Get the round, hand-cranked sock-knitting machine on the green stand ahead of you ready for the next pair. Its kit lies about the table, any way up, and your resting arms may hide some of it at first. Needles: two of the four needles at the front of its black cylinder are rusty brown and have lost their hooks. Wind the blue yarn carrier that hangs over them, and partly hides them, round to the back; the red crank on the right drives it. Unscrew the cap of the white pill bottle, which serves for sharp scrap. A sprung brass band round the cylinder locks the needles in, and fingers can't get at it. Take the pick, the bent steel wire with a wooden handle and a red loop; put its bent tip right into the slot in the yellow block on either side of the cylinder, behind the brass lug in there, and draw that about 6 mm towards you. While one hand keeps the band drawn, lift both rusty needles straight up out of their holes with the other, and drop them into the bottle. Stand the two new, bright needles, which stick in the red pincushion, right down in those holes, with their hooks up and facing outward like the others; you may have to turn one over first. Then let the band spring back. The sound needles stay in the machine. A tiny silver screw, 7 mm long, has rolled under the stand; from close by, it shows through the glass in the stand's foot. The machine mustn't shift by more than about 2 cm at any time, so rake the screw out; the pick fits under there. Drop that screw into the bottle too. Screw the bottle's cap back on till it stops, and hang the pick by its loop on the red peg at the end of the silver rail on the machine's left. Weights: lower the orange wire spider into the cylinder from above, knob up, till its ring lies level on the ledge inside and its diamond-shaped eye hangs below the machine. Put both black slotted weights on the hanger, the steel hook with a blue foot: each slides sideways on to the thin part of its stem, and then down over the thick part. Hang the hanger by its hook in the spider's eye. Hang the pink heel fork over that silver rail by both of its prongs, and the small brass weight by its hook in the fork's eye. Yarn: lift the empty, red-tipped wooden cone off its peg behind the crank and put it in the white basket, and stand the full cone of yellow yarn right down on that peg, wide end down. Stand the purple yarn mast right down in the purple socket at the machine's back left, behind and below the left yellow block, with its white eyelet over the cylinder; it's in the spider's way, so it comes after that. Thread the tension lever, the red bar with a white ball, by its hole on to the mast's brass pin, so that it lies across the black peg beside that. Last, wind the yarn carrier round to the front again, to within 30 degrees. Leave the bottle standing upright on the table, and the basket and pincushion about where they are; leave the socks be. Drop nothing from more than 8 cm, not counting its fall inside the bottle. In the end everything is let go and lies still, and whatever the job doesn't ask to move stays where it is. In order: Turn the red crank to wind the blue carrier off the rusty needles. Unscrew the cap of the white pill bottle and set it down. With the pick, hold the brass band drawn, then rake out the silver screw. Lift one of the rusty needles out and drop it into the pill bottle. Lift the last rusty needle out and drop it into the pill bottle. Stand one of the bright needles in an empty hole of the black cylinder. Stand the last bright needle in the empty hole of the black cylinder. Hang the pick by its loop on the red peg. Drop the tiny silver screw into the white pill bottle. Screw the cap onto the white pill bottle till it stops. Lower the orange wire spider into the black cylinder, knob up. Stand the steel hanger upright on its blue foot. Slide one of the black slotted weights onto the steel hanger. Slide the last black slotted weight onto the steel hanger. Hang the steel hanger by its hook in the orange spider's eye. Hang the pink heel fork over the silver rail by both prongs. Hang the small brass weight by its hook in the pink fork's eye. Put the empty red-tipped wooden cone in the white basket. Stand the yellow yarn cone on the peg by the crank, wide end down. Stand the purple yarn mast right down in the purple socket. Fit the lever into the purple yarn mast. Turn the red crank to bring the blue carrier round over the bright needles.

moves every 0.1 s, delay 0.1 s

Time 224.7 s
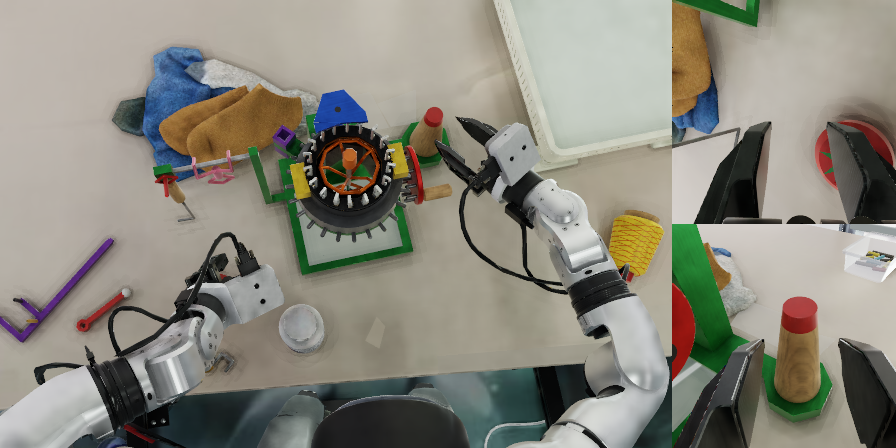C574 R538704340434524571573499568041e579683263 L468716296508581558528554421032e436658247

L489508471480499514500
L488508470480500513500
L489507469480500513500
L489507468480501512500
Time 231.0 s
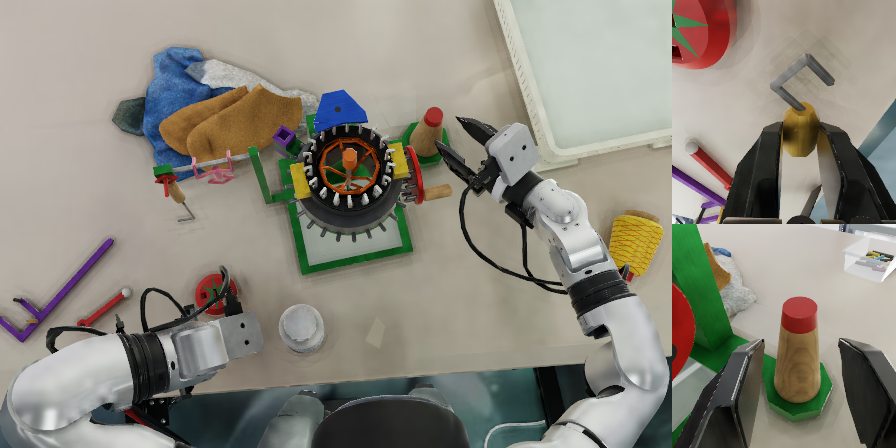C574 R538704340434524571573499568041e579683263 L453725273478597513530519407018e440653253

L493497526519489493490
L495496528520489493490
L496496528519489492490
L499494529518488491490
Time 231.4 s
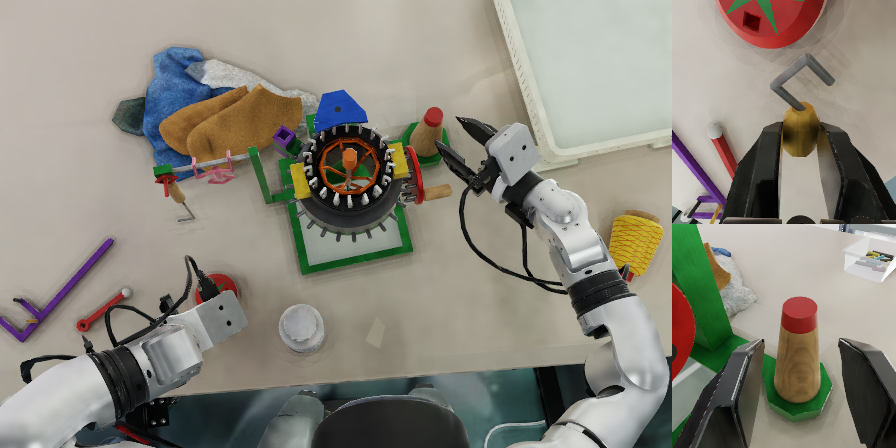C574 R538704340434524571573499568041e579683263 L449725281481594530546535418018e437654247

L500493529517487490490
L503492530516486489490
L505492529516485489490
L507491529515485488490
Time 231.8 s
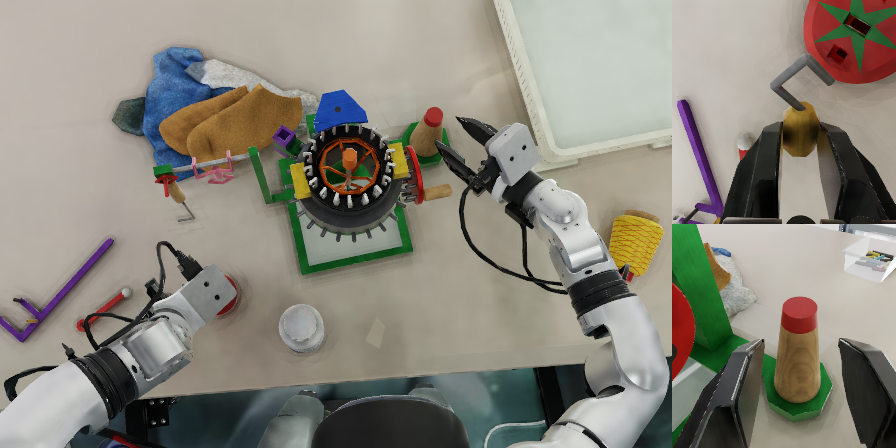C574 R538704340434524571573499568041e579683263 L449723289484589543562543435018e436654246

L509491528514485488490
L508490526514485488490
L508491524514484487490
L506491521515485487490
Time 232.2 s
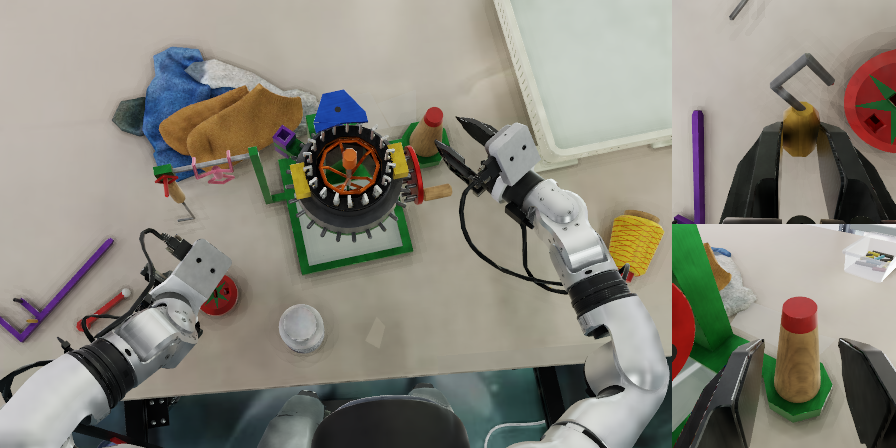C574 R538704340434524571573499568041e579683263 L450722296486584552578542454018e436655247

L506491520516485487490
L503492516517486488490
L501492514518487488490
L498493511520488488490
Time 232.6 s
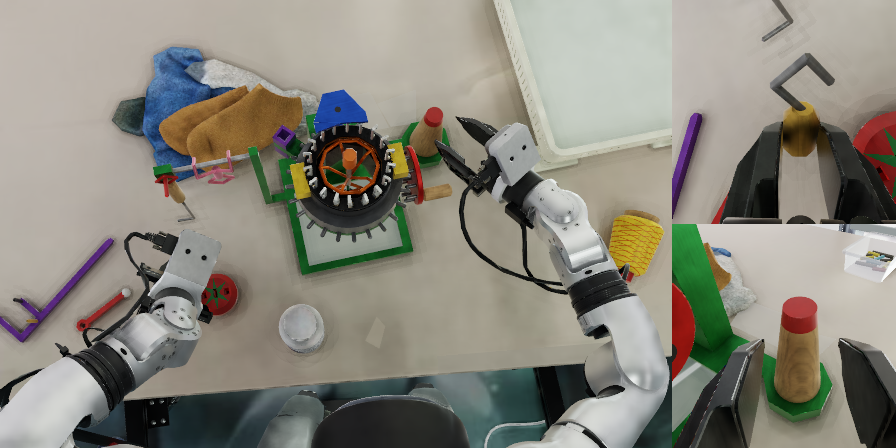C574 R538704340434524571573499568041e579683263 L451722300486576563590536476018e436657246

L497494509520490488490
L495493507521491489490
L494492507522492488490
L492493504522492488490
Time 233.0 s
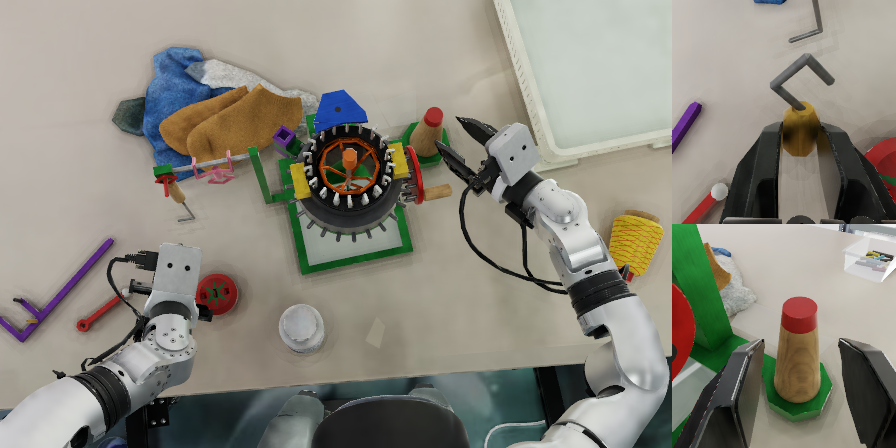C574 R538704340434524571573499568041e579683263 L449724300486564575596527495018e434660243

L490493503522492489490
L490493503521493489490
L492493502520495489490
L492493502516496492490
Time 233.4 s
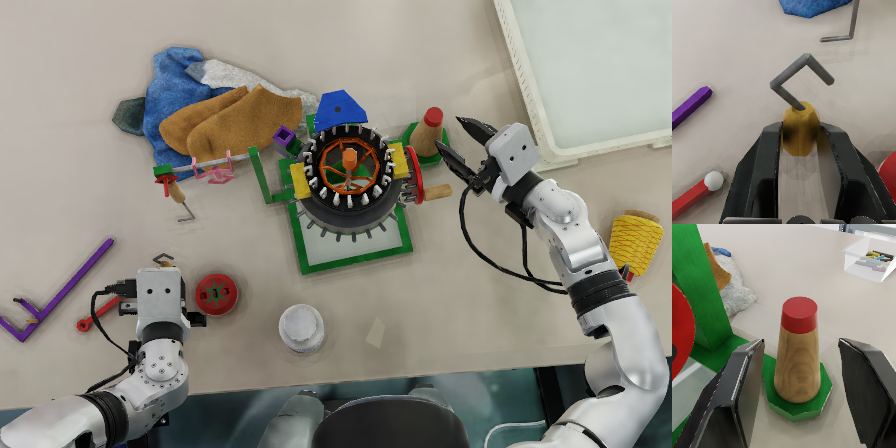C574 R538704340434524571573499568041e579683263 L445725299485549586598515509018e434665243

L494493501514498493490
L494494500511498494490
L494496499510498494490
L494496499510498494490
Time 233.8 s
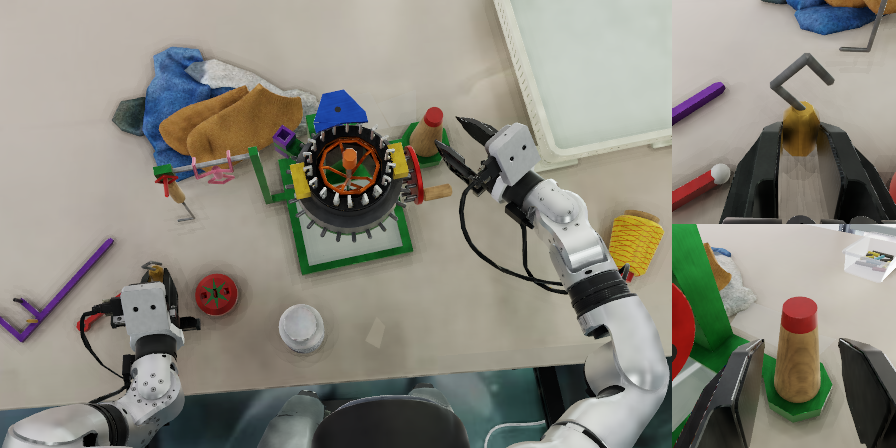C574 R538704340434524571573499568041e579683263 L442725298484539591599506515018e434670243

L495496499509499495490
L497494501507500497490
L500493502504501498490
L501495502
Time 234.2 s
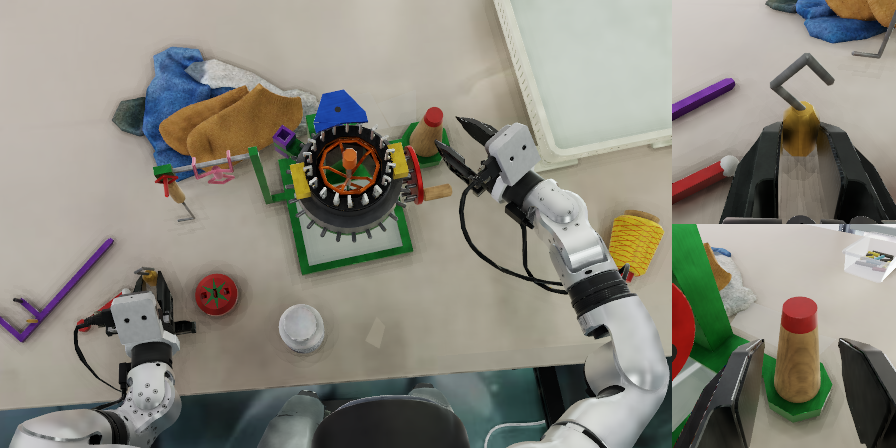C574 R538704340434524571573499568041e579683263 L441725298484534593599501516018e434672243

L501496501
L499496501
L499497501
L500498500
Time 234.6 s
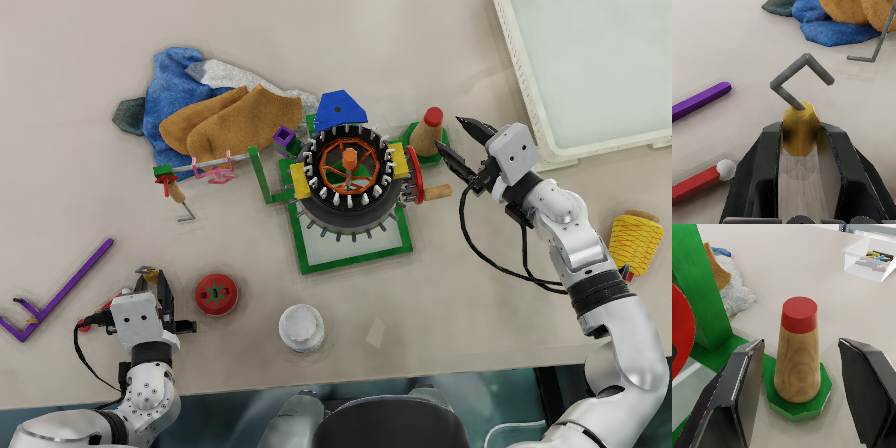C574 R538704340434524571573499568041e579683263 L441724298485533593599501516018e434672243

L500499500
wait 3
L500503500
L500506500500500501490
L500508500
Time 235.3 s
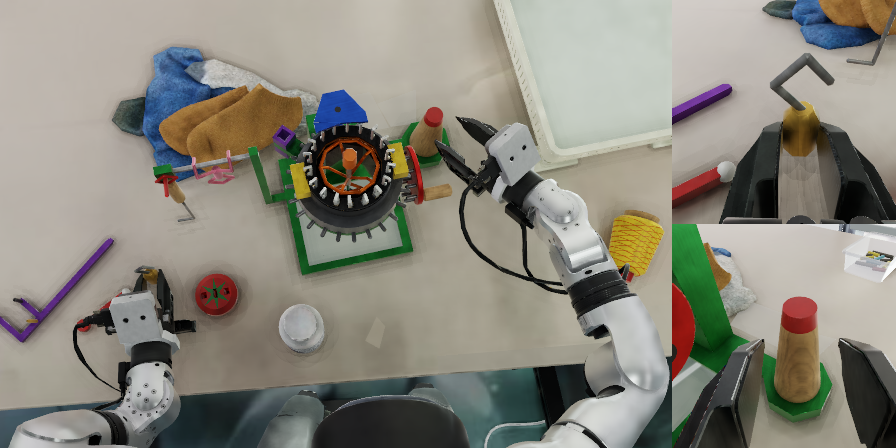C574 R538704340434524571573499568041e579683263 L441725298485533593599500516018e434673243

L500508500
L500506500
L500507500
L500508501
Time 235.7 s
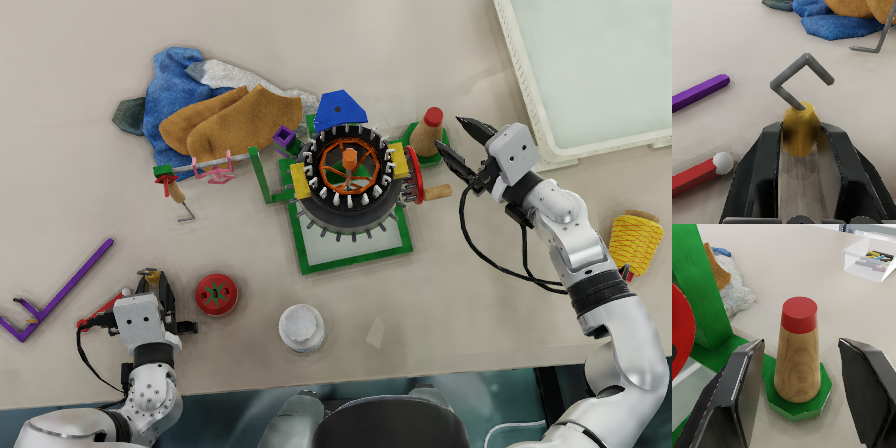C574 R538704340434524571573499568041e579683263 L441727298485533593599501516018e435675244

L500507501
L499506500
L499507500
L499506500
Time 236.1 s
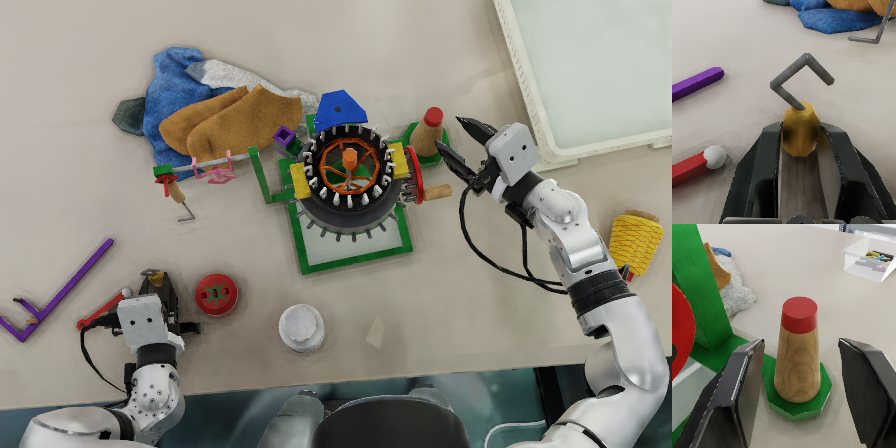C574 R538704340434524571573499568041e579683263 L442729298486532594599501515018e435677244

L498504500
L499504499
L499504499
L499504498
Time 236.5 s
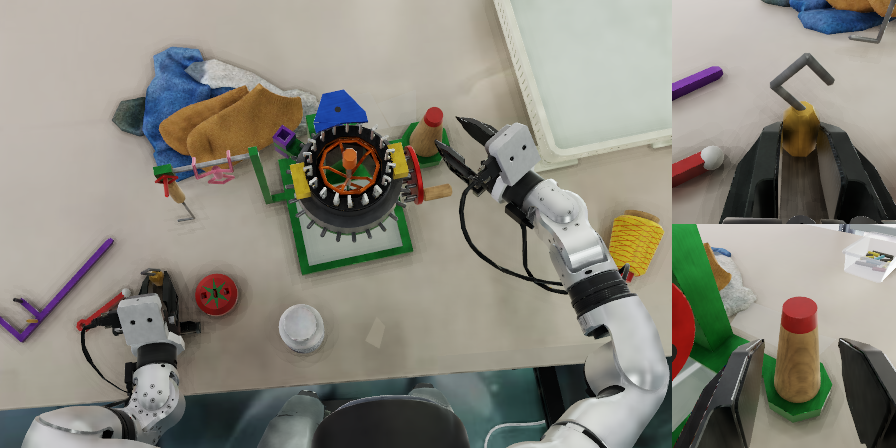C574 R538704340434524571573499568041e579683263 L442729298486531594599500515018e435678245

L499504498
L499504498
L499503498
L500500500500500500490
hold
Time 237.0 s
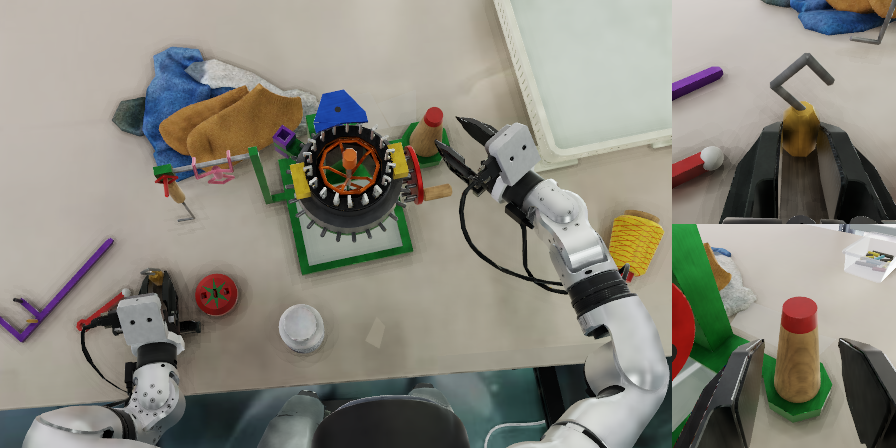C574 R538704340434524571573499568041e579683263 L442729298486531594599500515018e435678245

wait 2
L500500500500500500517
L500500500500500500517
L500500500500500500513
hold
L501494487
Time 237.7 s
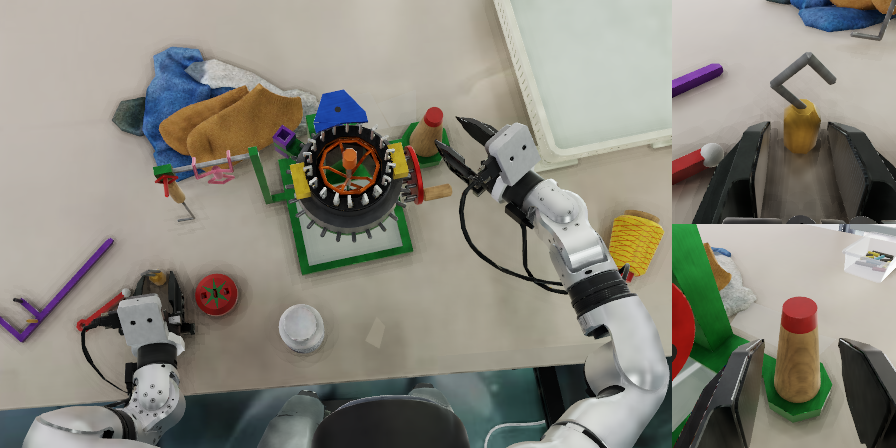C574 R538704340434524571573499568041e579683263 L442730298486532594599500515033e435677244

L502490473
L500486474500510500500
L496485484500518500500
L490488492499522501500
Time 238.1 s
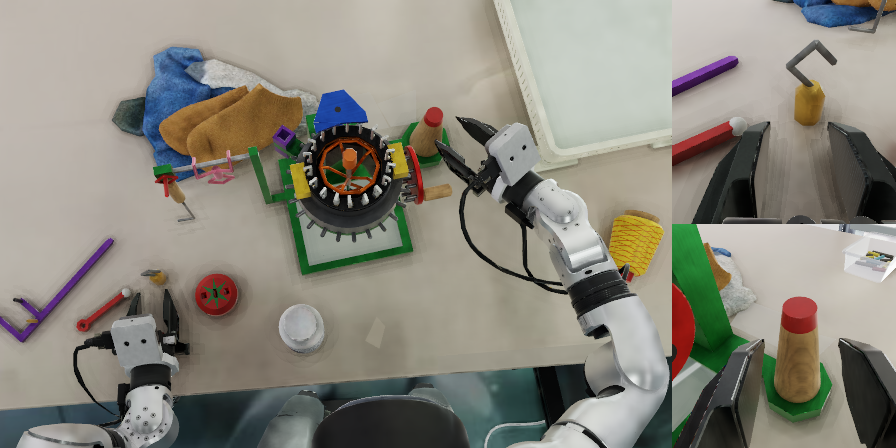C574 R538704340434524571573499568041e579683263 L441726290494532594600502506033e434674240

L488492495498521501500
L487492498497521501500
L486492499497520502500
L487494499496520502500
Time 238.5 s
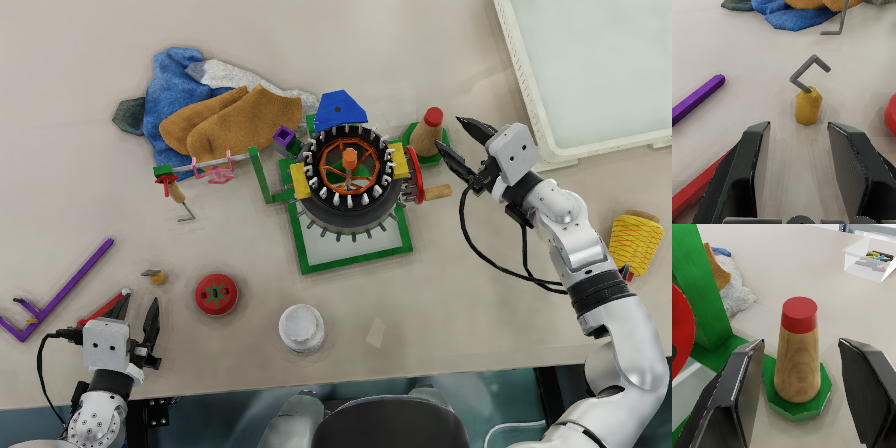C574 R538704340434524571573499568041e579683263 L438723289519535592598501479033e433669238

L490495500496520501500
L493495503496520502500
L495497505495519503500
L499500505495515504500
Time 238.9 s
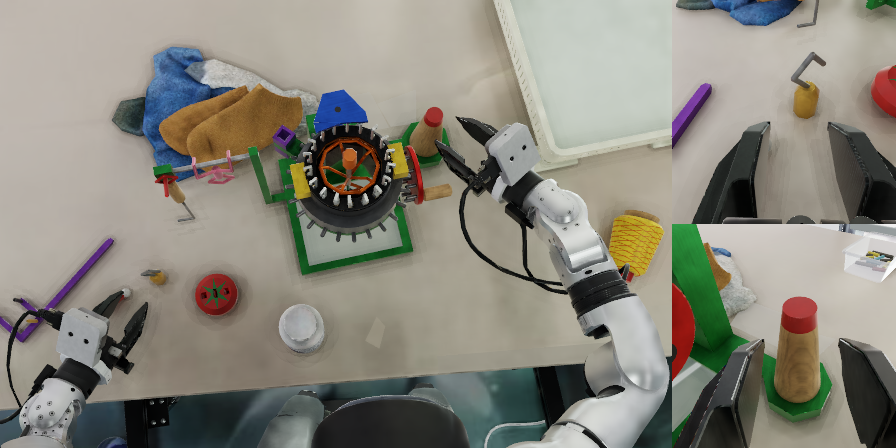C574 R538704340434524571573499568041e579683263 L437723289542541581589500454033e433667238

L501503504495511504500
L503504504495510504500e500501498
L505504503495510504500e500502498
L502500505498507503500
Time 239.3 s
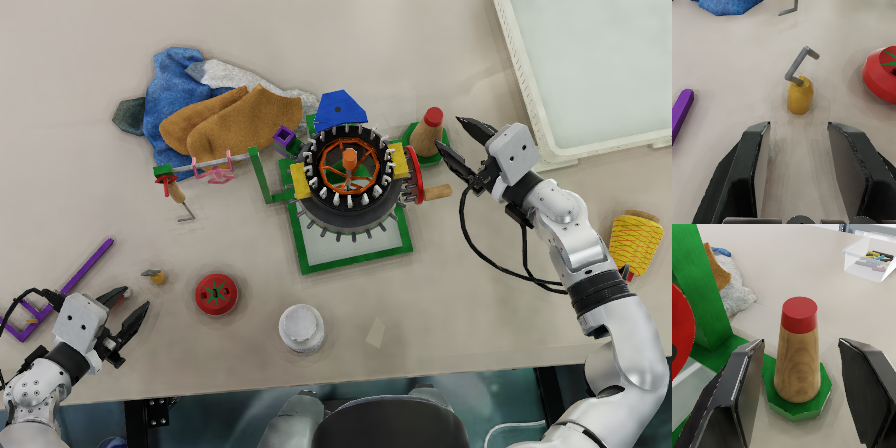C574 R538704340434524571573499568041e579683263 L438726290550549571582498443033e433668239

L500495507502503502500
L498496503
L499497502
L499497502
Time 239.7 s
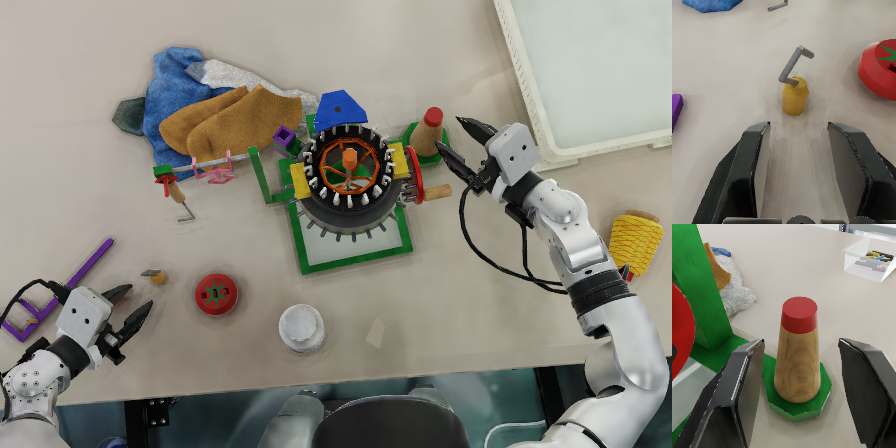C574 R538704340434524571573499568041e579683263 L438725291552549570581499441033e433668238

L498497502
L498497501
L499498501
hold
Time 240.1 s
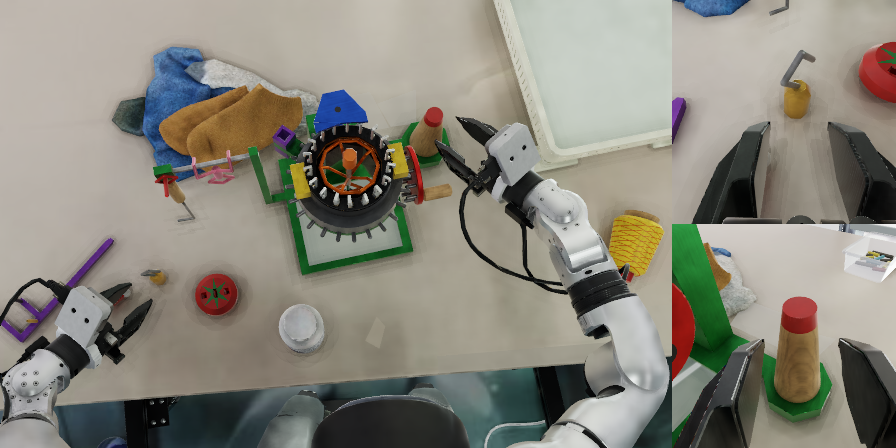C574 R538704340434524571573499568041e579683263 L438725291552548571581500441033e433668239

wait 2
L504503506
L508506510
L508507509
L507507508
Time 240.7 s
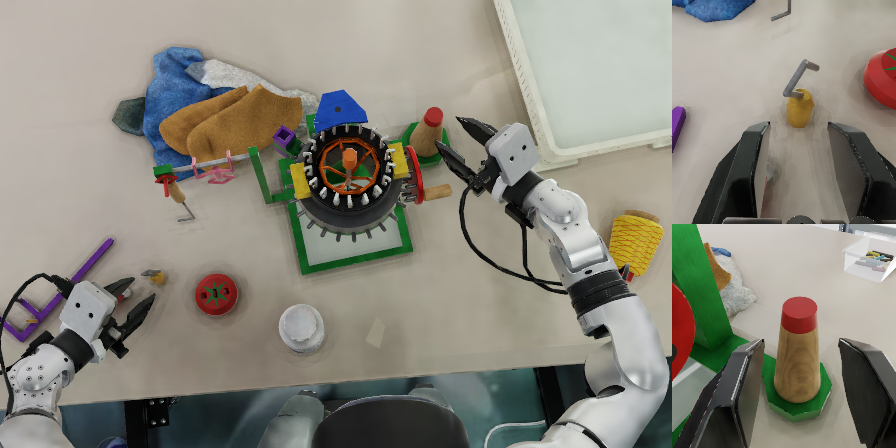C574 R538704340434524571573499568041e579683263 L440726294551548571581500441033e433669240

L507507508
L507506508
L505505505
L504504505
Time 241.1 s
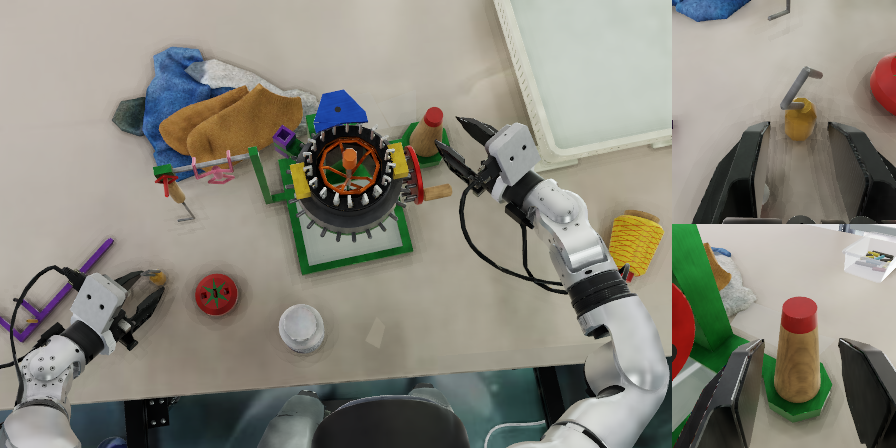C574 R538704340434524571573499568041e579683263 L441727296551549571581501441033e433670241

L505505505
L506505506
L506504507
L504503505
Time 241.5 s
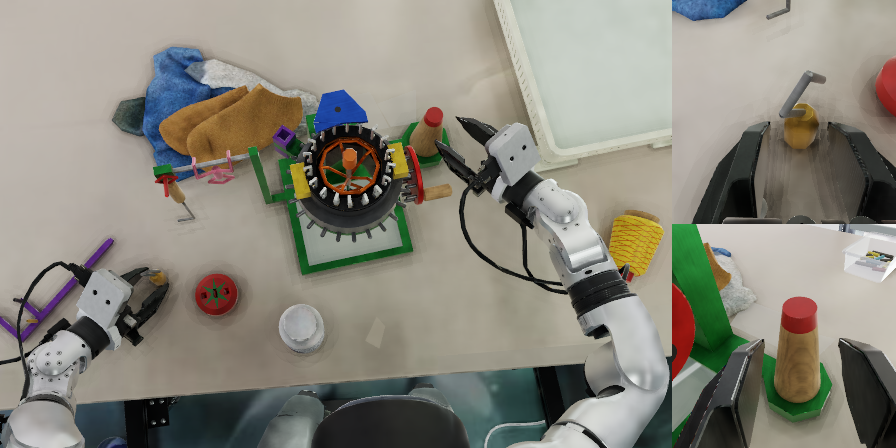C574 R538704340434524571573499568041e579683263 L443729298551549571581500441033e434671242

L502502502
L501501501
L502501501
L502501501
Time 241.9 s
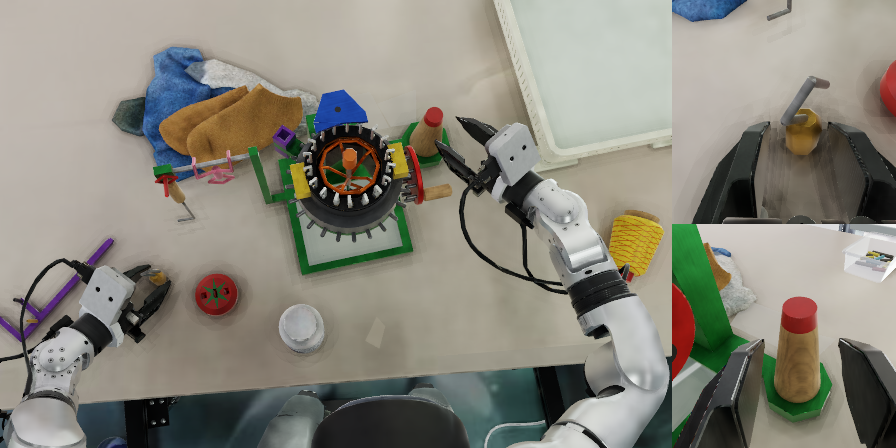C574 R538704340434524571573499568041e579683263 L443729298551549571581501441033e434672242

L502501501
hold
hold
hold
L501500500500501500466
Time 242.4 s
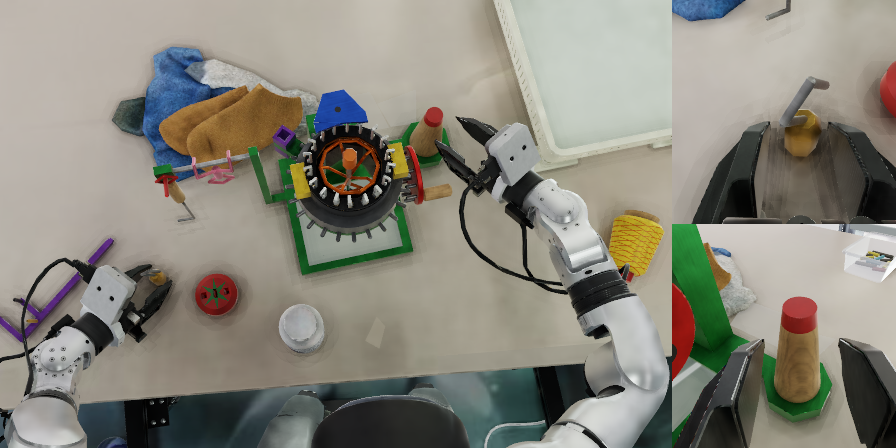C574 R538704340434524571573499568041e579683263 L443729298551549571581500441033e434672243

L501500500500501500466
L500500500500500500481
L500499500500500500483
L500500500500500500483
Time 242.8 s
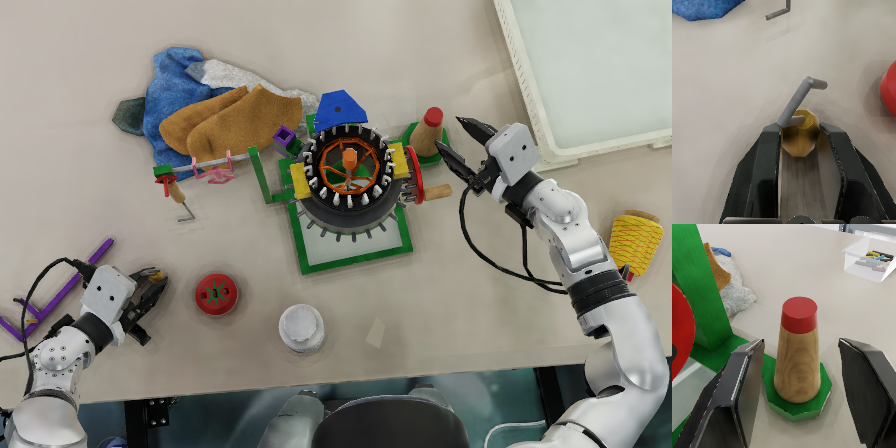C574 R538704340434524571573499568041e579683263 L443729298551549571581500441018e434670242

L500500500500500500482
L502486502502499501490
L505472504503497501490
L513473511507493502490
L520483515509489503490
L527489517508485503490
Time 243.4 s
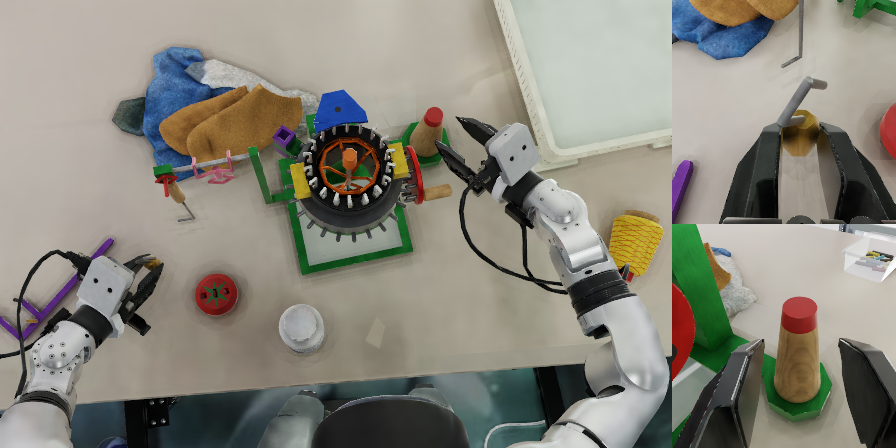C574 R538704340434524571573499568041e579683263 L446721303544544578585508448018e433665240

L525487518506482503490
L525488515501481502490
L523489513497481501490
L521491509494481500490
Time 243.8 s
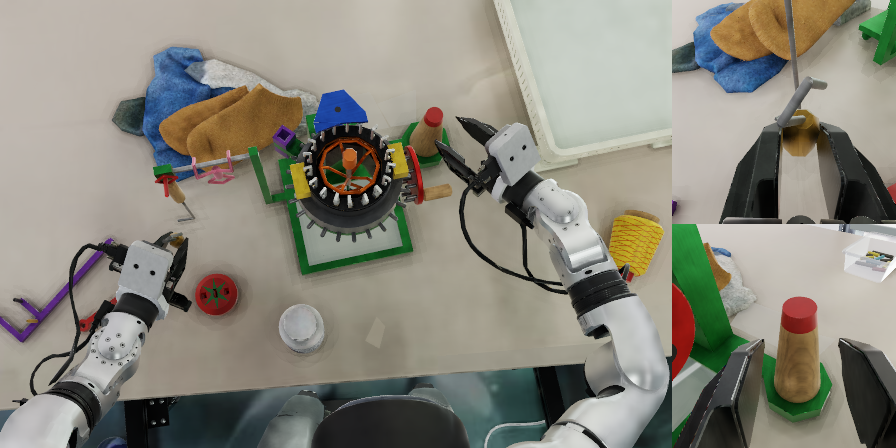C574 R538704340434524571573499568041e579683263 L453716309522543588594514470018e434663241

L519492507493480499490
L518493507494480498490
L517493507496480497490
L511495505498487498490
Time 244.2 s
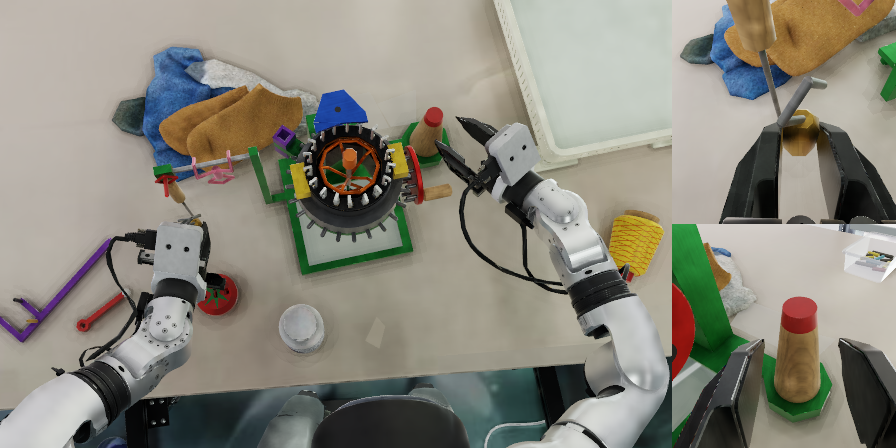C574 R538704340434524571573499568041e579683263 L458714313500548588599512494018e435663245

L508494506500489497490
L507492508503489496490
L511491508504489495490e505512512
L507491506504493496490e503510506
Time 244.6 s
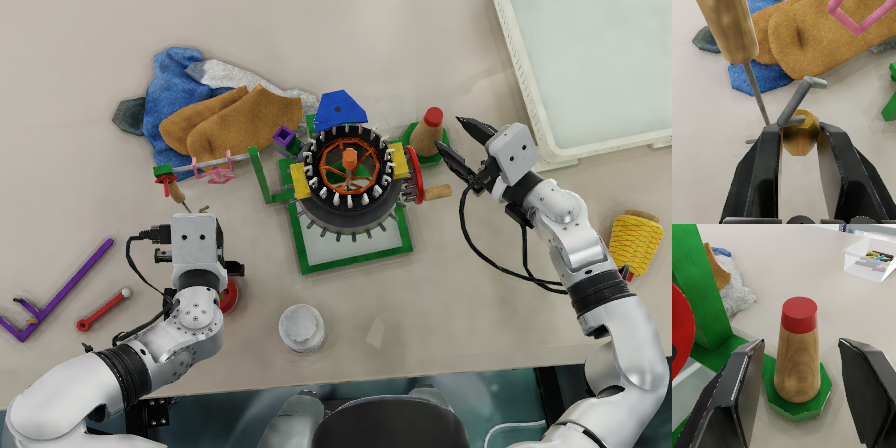C574 R538704340434524571573499568041e579683263 L460713314488549586599509508018e436665250

L506490507504494496490
L507489509505494496490
L508491509505492495490
L507490509506491494490
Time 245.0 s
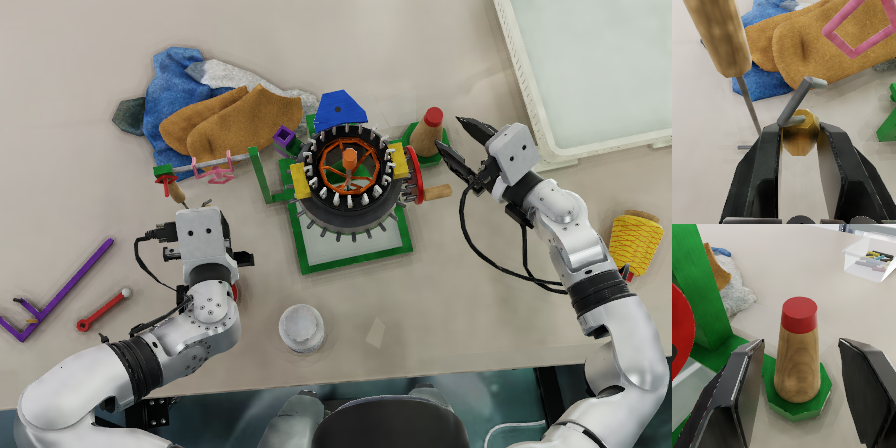C574 R538704340434524571573499568041e579683263 L461712316483547587598505517018e437668253

L505492506505494496490
L503494504503498497490
L502494503
L504495502
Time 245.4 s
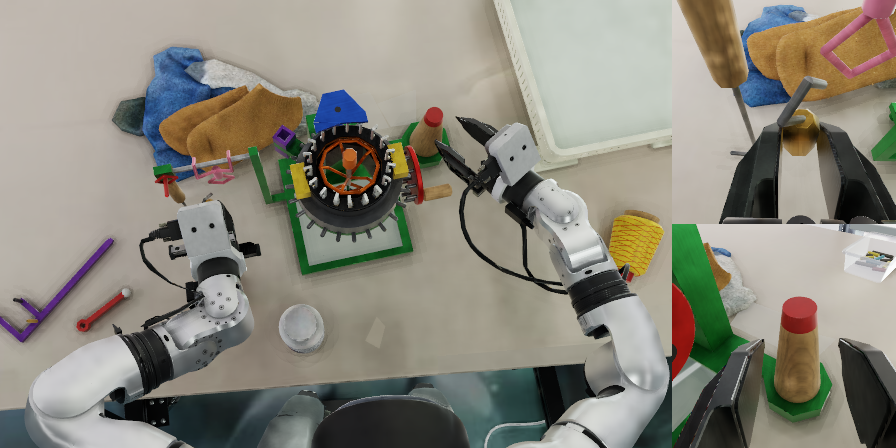C574 R538704340434524571573499568041e579683263 L462711317479545587597502523018e438670255

L503495502
L504495502
L504496502
L503497501
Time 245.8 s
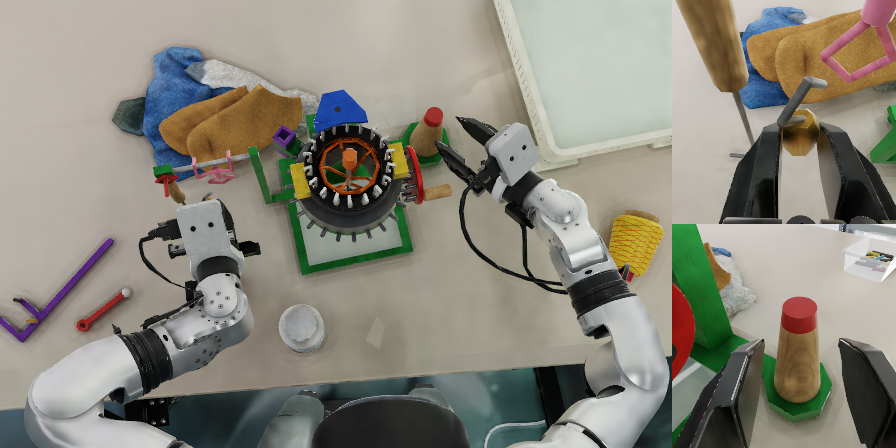C574 R538704340434524571573499568041e579683263 L462711318479545587597501523018e438670255

L503498501
L502498501
L501498501
hold
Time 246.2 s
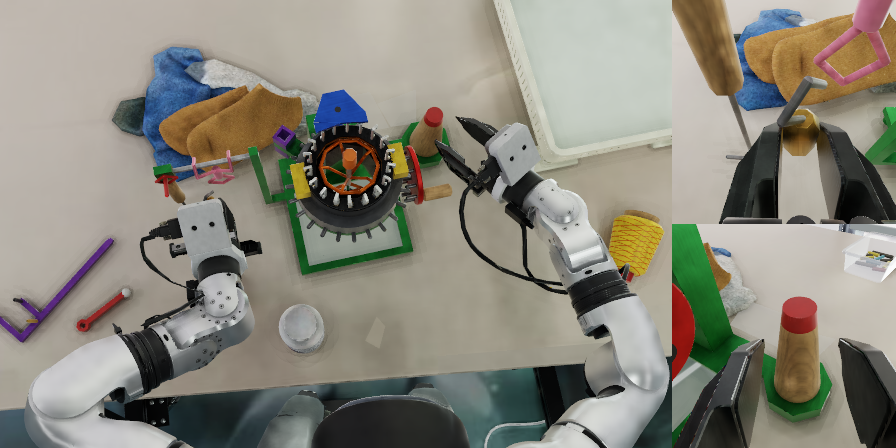C574 R538704340434524571573499568041e579683263 L462710318480544587597500522018e439670255

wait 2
L502500501500494500490
L504499502500489500490
L504499503500488500490
L500499503499487500490
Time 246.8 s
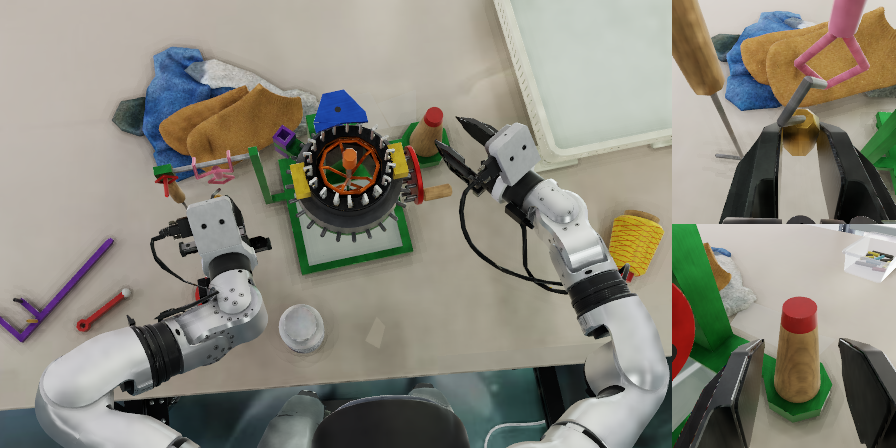C574 R538704340434524571573499568041e579683263 L465710319473543586596500530018e441672259

L500500503498486499490
L501500502498487499490
L498500501499491500490
L497501500499495500490
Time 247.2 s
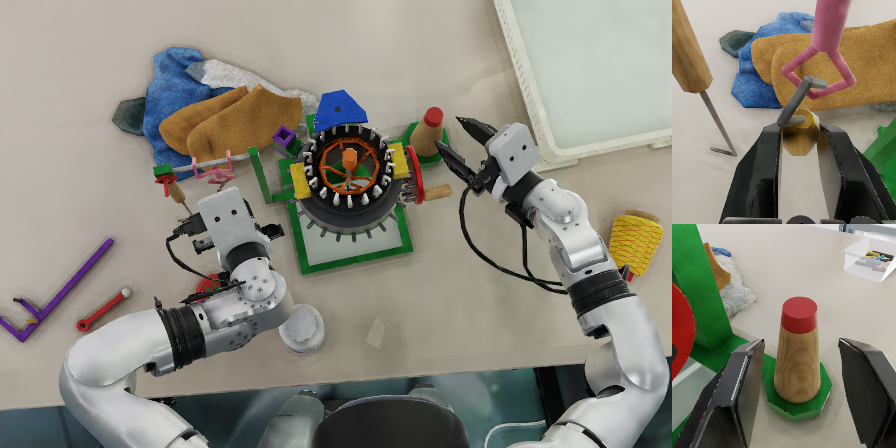C574 R538704340434524571573499568041e579683263 L466709320463544581591500542018e445674263

L497501500
hold
hold
hold
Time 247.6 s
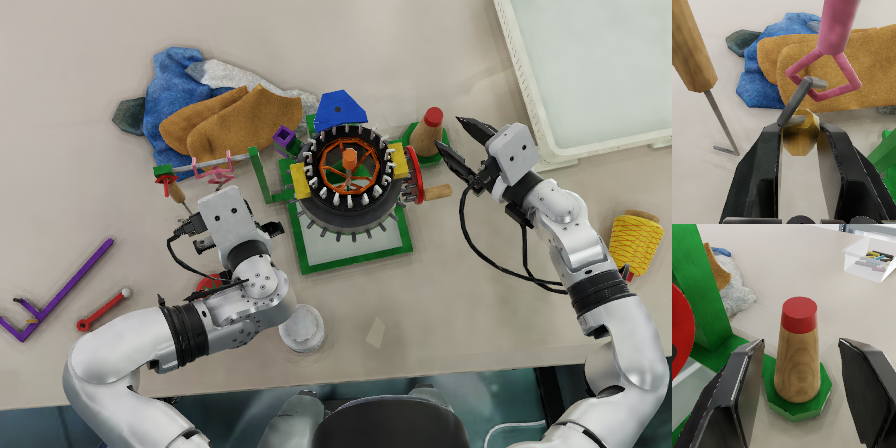C574 R538704340434524571573499568041e579683263 L465709320461545581590500543018e445674263

L500502502
L501503505
L501504507499499500490
L501504508
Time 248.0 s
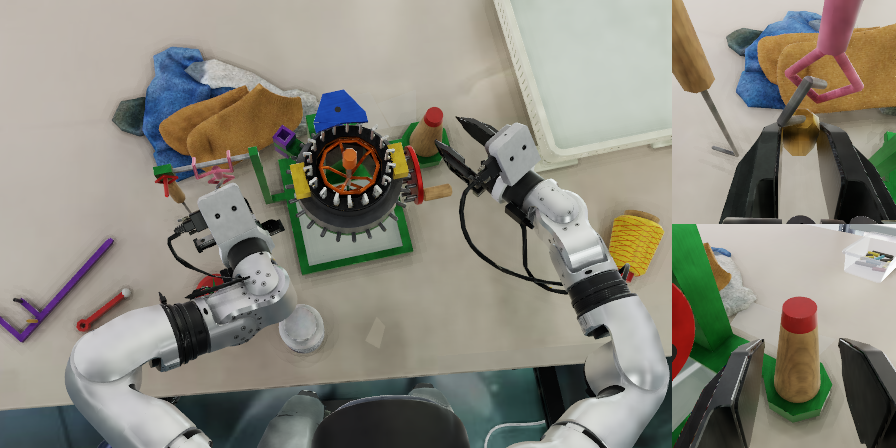C574 R538704340434524571573499568041e579683263 L466710321461545580590500544018e446675264

L501505507
L501505507
L501504505
L500506503e501510498
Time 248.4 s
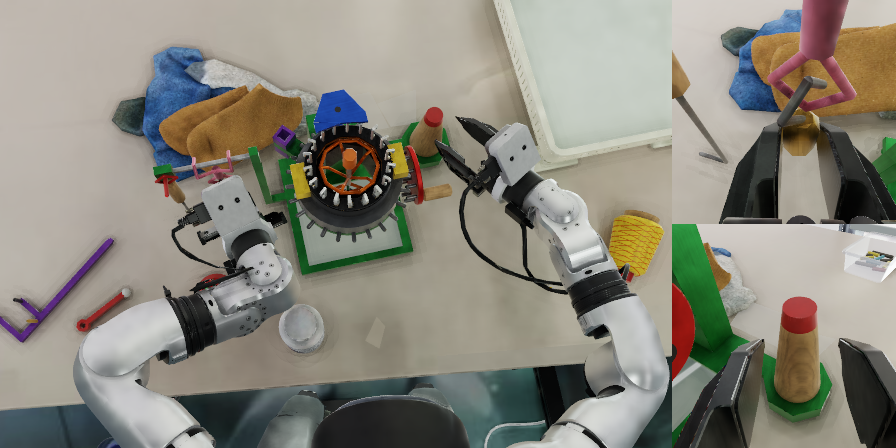C574 R538704340434524571573499568041e579683263 L466711324460545580589500545018e447676265

L499508501e500512496
L500505501
L501499502
hold
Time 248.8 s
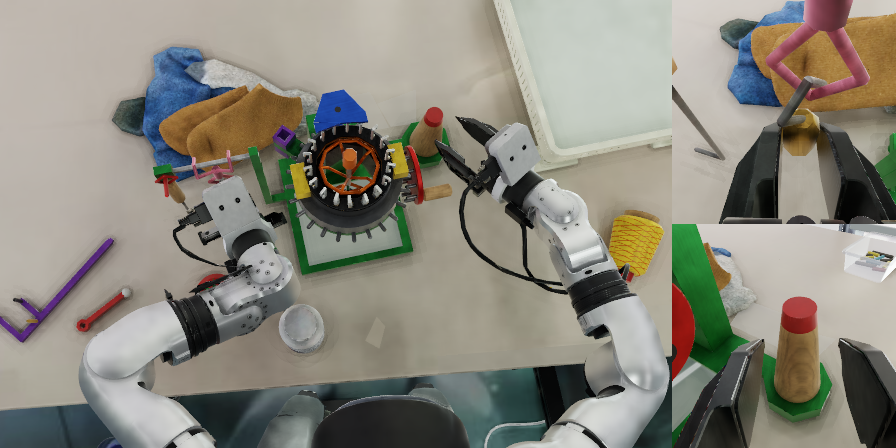C574 R538704340434524571573499568041e579683263 L466714324460546579589500545018e448679264

hold
hold
hold
R495503506 L500500500500500500514
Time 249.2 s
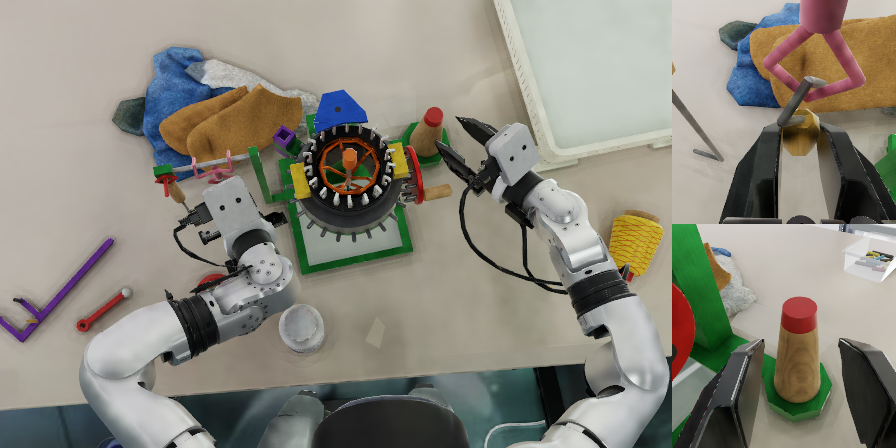C574 R538704340434524571573499568041e578683264 L466714324460546579589500545018e448679264

R491505510 L500500500500500500514
R492505509 L500500500500500500511
R494506508
R494505507
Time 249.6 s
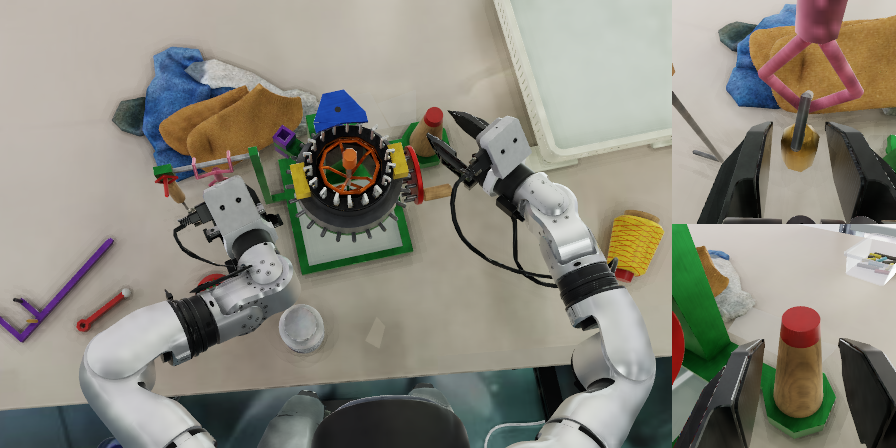C574 R535705343434523572574499568041e576684266 L466714324460546580589500545030e448679264

R493504507
R496503504
R495503504
R494503505 Le499506497
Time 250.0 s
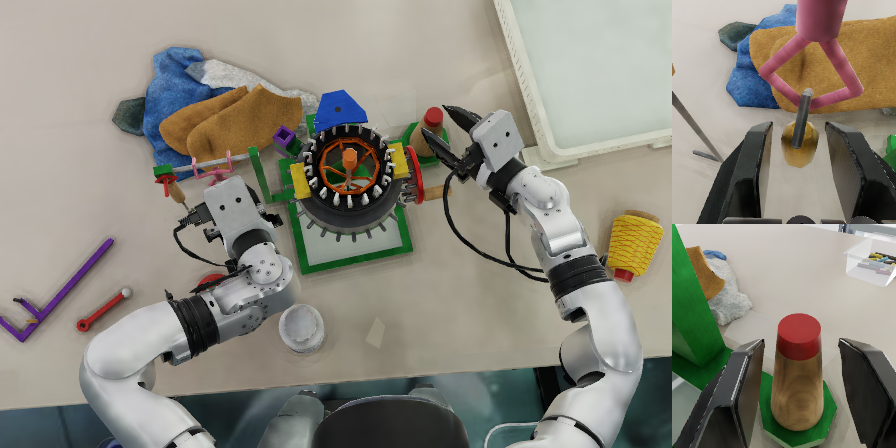C574 R534706345435524572574499567041e573685268 L466714324460546580589500545030e448679264

R493503506 Le499507497
R495503505 L500498501
R496503503 L500497502
R497502501
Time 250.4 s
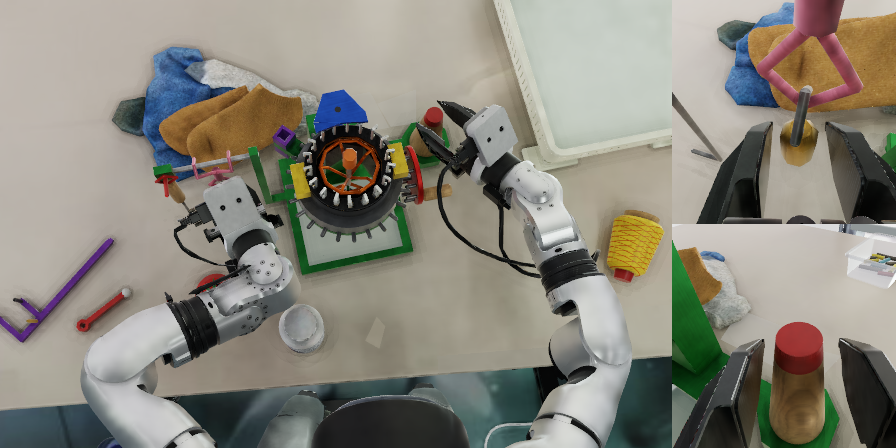C574 R532707347435524572574500567041e571685270 L466714324460546580590500544030e448680264

R497501500
R497501499
R497501499
R497500499
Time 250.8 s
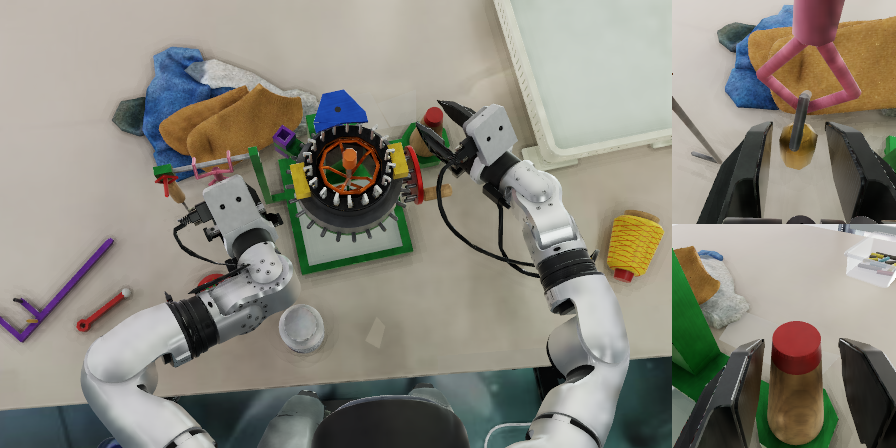C574 R532707347435524572574499567041e570685270 L466714324460546580589500545030e448680264

R497500499
R498500500
hold
hold
